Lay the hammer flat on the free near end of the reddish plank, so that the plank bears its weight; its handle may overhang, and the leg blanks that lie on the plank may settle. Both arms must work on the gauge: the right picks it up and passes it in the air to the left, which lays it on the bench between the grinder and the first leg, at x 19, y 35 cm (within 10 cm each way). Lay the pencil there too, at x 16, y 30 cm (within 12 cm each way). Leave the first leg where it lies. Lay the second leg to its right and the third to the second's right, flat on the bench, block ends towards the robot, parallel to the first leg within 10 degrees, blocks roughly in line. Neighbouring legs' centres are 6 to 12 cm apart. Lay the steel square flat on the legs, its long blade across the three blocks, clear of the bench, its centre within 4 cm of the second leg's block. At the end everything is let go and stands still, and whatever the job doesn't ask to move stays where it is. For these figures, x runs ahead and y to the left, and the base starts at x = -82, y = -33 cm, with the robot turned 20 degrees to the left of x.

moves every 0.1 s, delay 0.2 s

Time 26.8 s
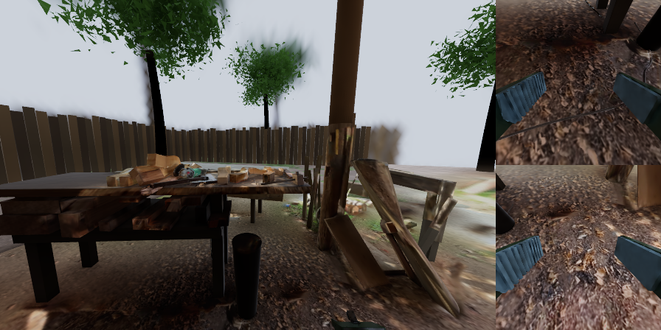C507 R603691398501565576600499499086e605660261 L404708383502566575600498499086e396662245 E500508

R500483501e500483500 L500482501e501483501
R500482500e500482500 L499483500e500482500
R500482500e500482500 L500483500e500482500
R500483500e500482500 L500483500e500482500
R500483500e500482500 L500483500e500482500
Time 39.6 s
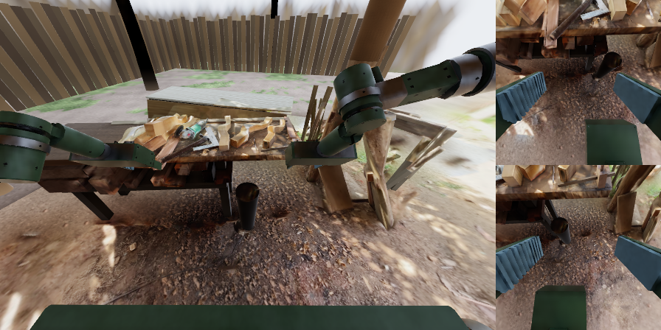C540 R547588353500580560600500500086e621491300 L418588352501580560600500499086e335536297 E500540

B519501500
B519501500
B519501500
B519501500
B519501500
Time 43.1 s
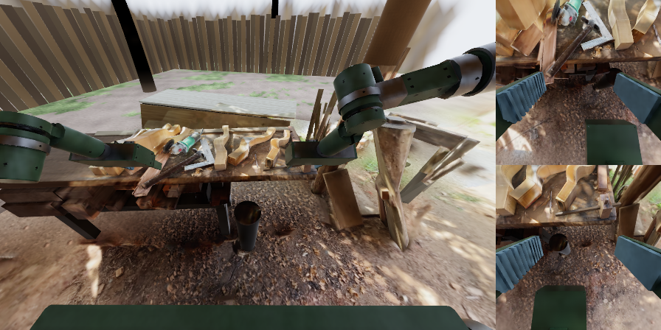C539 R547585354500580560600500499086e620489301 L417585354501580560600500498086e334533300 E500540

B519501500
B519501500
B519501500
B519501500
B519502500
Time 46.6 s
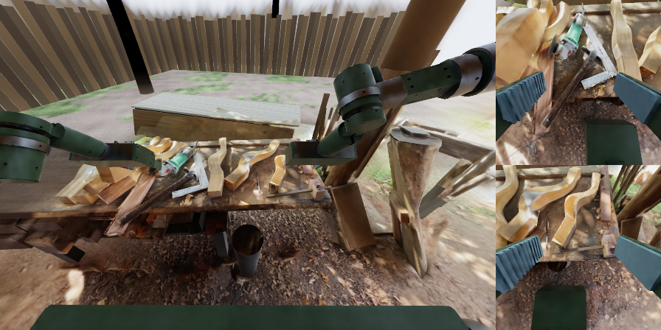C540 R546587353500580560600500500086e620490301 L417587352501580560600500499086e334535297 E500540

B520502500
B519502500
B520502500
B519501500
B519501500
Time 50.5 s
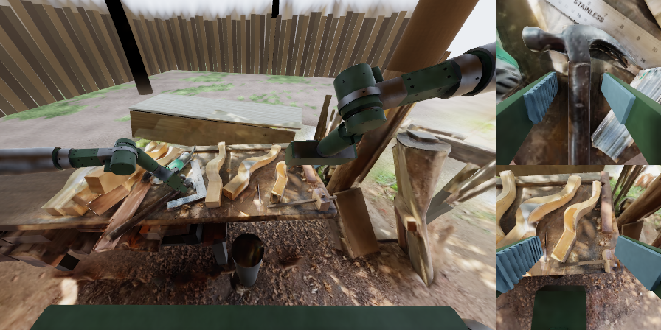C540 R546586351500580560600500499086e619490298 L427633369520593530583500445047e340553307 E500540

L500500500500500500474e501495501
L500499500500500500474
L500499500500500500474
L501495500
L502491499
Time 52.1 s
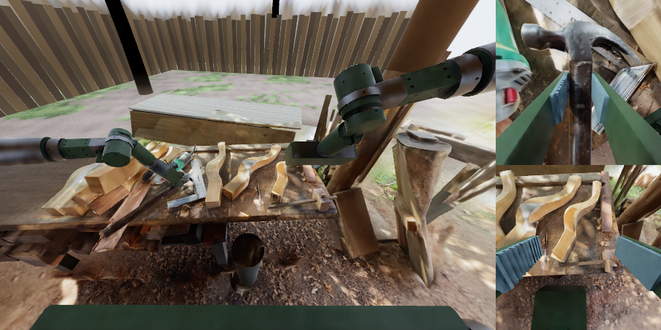C540 R546586351500580560600500499086e619490298 L428624366519594529583500444027e340547306 E500540

L495499467
L491499455
L487499447
L473500451501494500490
L461500459502488499490e467507453
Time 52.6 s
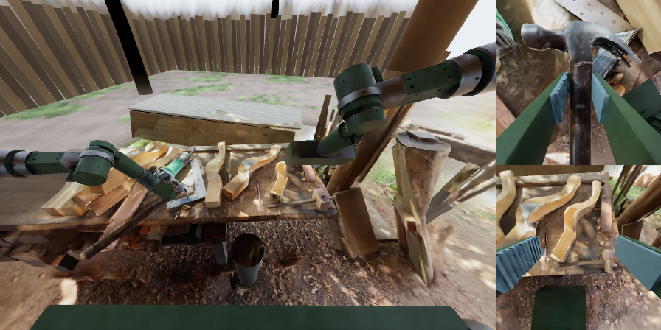C540 R546586351500580560600500499086e619490298 L425624348519594529583500444027e333549298 E500540

L449499474502484499490e466510444
L442498486503481499490
L444500490503481499490
L449500491502483499490
L461504494501487499490
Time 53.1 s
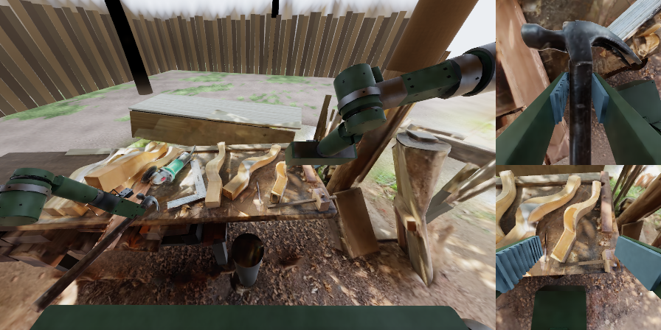C540 R546586351500580560600500499086e619490298 L400624332512592537595501468027e317555273 E500540

L474509496501491499490
L488511497501496500490
L497512499
L501507500500500500529
L500502500499500500529
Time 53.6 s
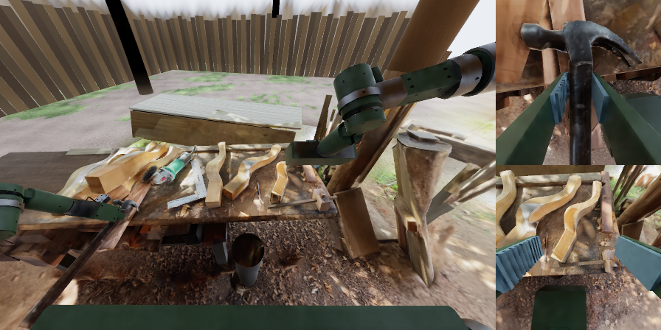C540 R546586351500580560600500499086e619490298 L385627330506591540599500486027e311561255 E500540

L500500500500500500520
hold
hold
hold
hold
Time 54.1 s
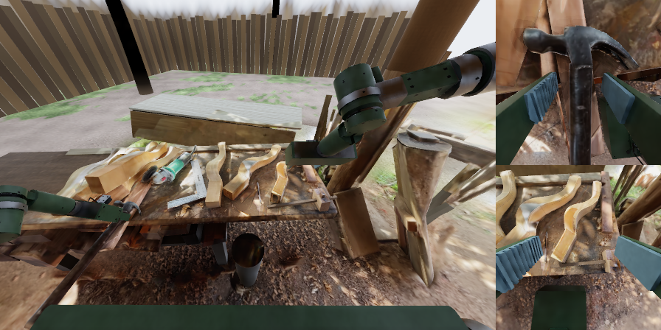C540 R546586351500580560600500499086e618490298 L385629331505591541599501486055e311561256 E500540

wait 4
R495502504500501500500 L500494499499500500500
R491504508500503500500 L500489498
R482509517498506500500 L501476496498500500500
R473513525497508501500 L502466494496500500500
R465518532497511501500 L515462504496499500500
R459521537496514501500 L527462513496498501500
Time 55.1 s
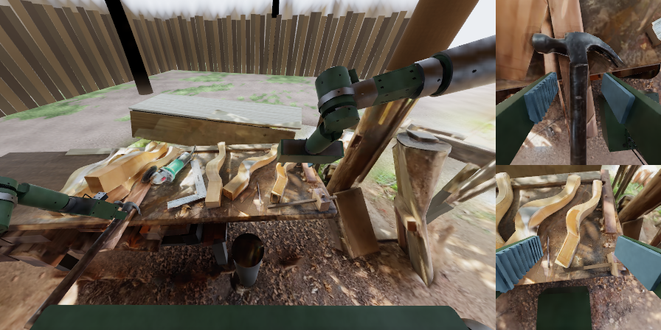C540 R540589357504581559600501492086e610493303 L386622329506592538599500486055e312558259 E500540

R455523538496514501500 L538467522497498501500
R455523538496514501500 L545473528497497500500
R455523538495514501500 L548475529497497501506
R455523537495513501500 L548475528497497501506
R461521531496511500500 L547475528497498501500
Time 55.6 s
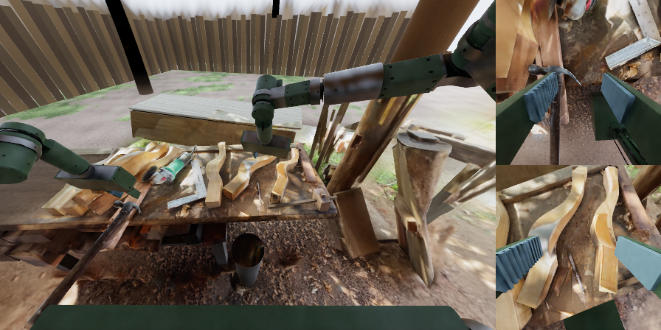C540 R518599379516585550594502466086e580509316 L403605338503595531600499492057e324541284 E500540

R467518525497510500500 L546476528497497501500
R477512516498507501500 L539480523498497500500
R486508507499504500500 L532483518498498500500
R494504504 L522489512e525482512
R498502500e501508503 L514493507e516487506
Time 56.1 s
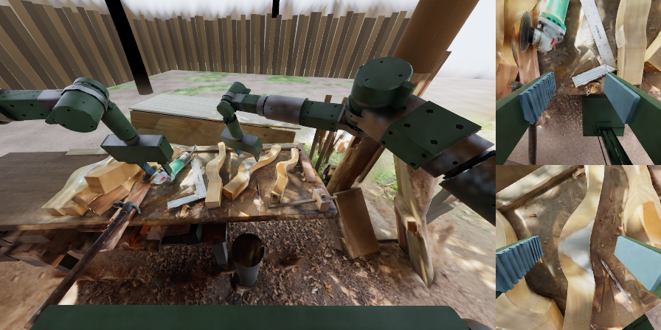C540 R502607392523588542587501450086e554529318 L425594351501596527600500497061e346525304 E500540

Re504505504 L506496504
hold
hold
hold
hold
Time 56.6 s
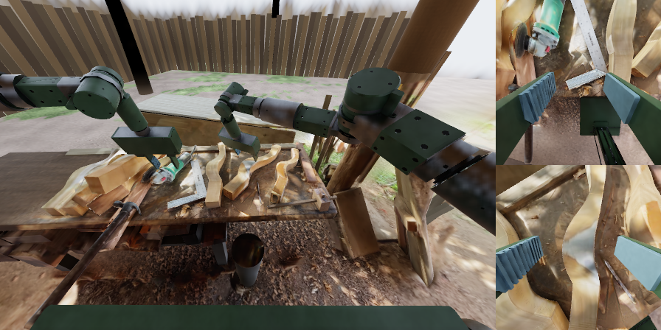C540 R501608394525588541586500448086e551533318 L431590355501597525600500499061e353520308 E500540

hold
R500506501
R500512503
R501522505499501500500
R502531506
R502530504
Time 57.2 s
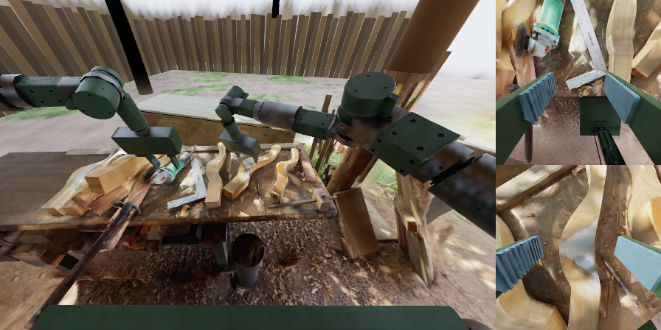C540 R501612394525588541585500448086e551535319 L431590355501597525600500499061e353520308 E500540

R502526503
R501521502e502518505
R501516501e503516504
R500509500500501501460
R500502501500501501460
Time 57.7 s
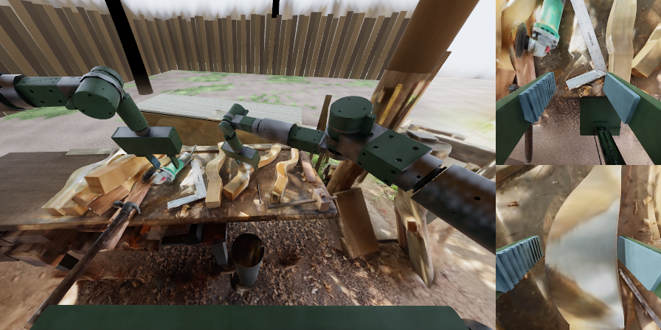C540 R502625397525588541585500448086e550545321 L431590355501597525600500499061e353520308 E500540

R500500500500500500460
R500499500500500500460
R500499500500500500460
R500500500500500500460
R500495500
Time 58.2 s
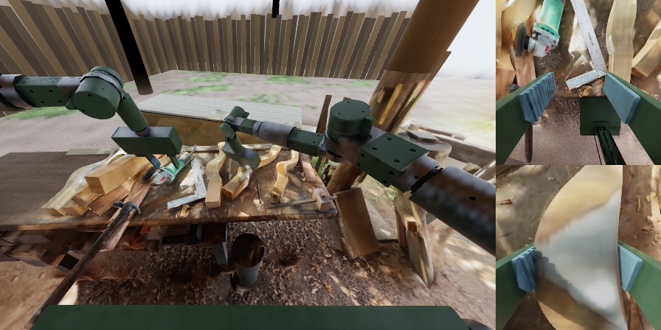C540 R502627397525588540585500447056e551546321 L431590355501597525600500499061e353520308 E500540

R500489500
R500480500
R500472500
R500477501
R500485501
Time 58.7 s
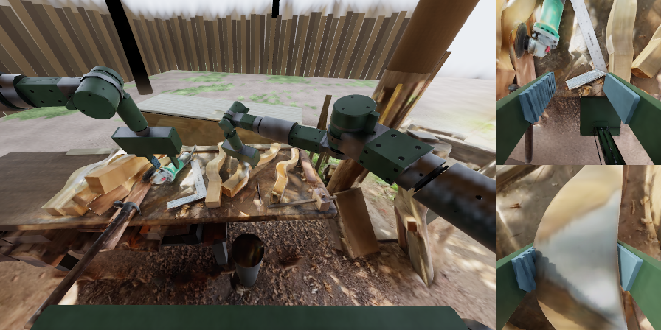C540 R502621396525588540585500447056e551544321 L431590355501597525600500499061e353520308 E500540

R500493500
R500497500e502503502
Re502504502
hold
hold
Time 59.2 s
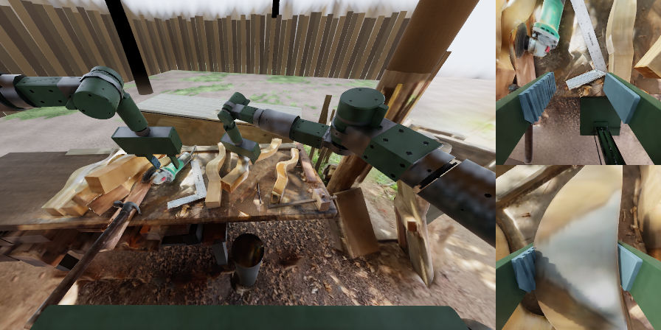C540 R502616397525588540585501447056e551541320 L431590355501597525600500499061e353520308 E500540

hold
hold
hold
hold
hold
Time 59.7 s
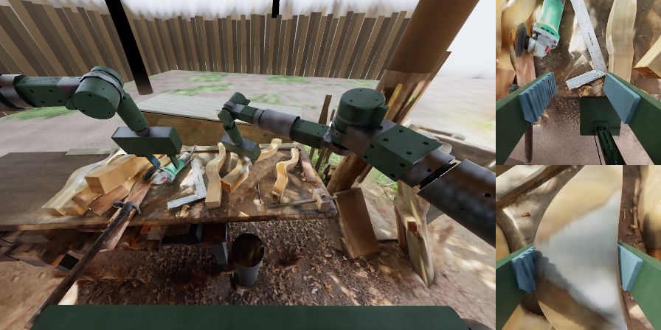C540 R502616397525588540585501447056e552541321 L431590355501597525600500499061e353520308 E500540

R497500499500497500490
R495500498500494500490
R489499496501488500490
R483499494501483500490
R477499492501477500490
R473499490501472500490
R477501491501473500490e520503508
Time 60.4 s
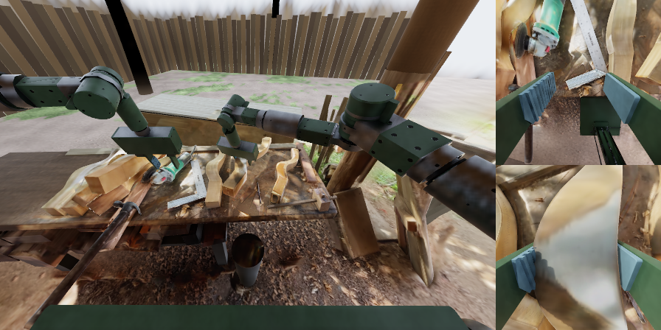C540 R496616394515588545595500468056e557540323 L431590355501597525600500499061e353520308 E500540

R481502493501476500490e519507508
R486506496501485500490
R490508497501492500490
R493515497500496500490
R496520498
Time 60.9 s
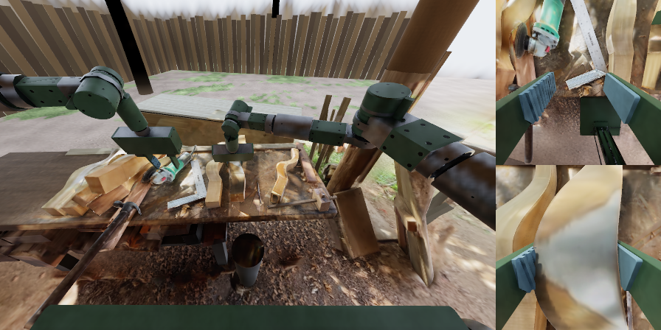C540 R486617390496587549600500507056e565540326 L431590355501597525600500499061e353520308 E500540

R499518499
R499513500
R499506500500500500523
R499501500500500500523e502506501
R500500500500500500515e502505501
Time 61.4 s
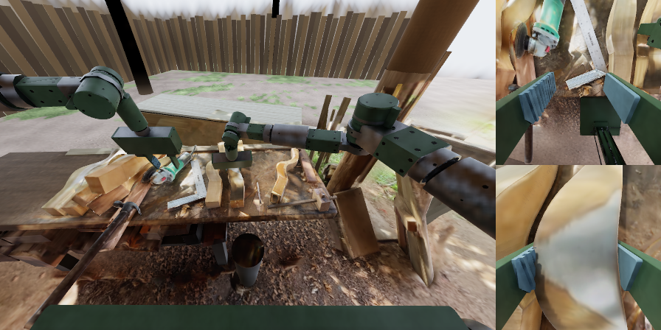C540 R484626390495587549599500511060e564545326 L431590355501597525600500499061e353520308 E500540

hold
hold
hold
hold
hold
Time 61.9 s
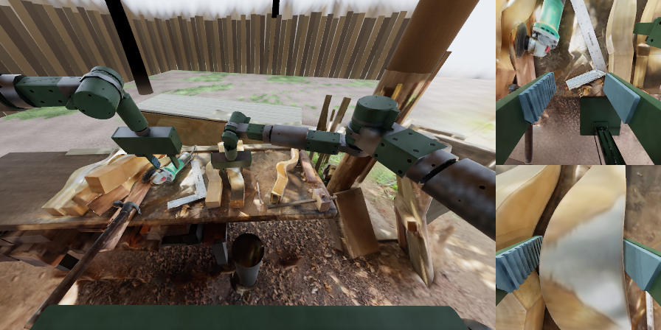C540 R483625390494587550599501511078e564547326 L431590355501597525600500499061e353520308 E500540

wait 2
R500494500
R500488500
R500473500 L505501501
R501462500 L510502502499499500500
R517462499500503501500 L523504506498499500500
R532466498499506501500 L534507508497499500500
R549475499498509500500 L546510510497499500500
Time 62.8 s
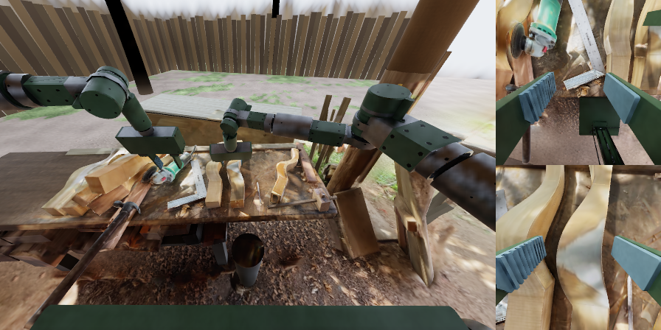C540 R483615390494587550599500511078e565541326 L433590356500597525600500499061e355519309 E500540

R560484497498512500500 L555512513497498500500
R564487497498512500500 L558513513496498500500
R563487497498512501500 L559514513496499500500
R564488497498512501500 L560514513496499501500e565502515
R564488497497512500500 L559514512496499501500e567505511
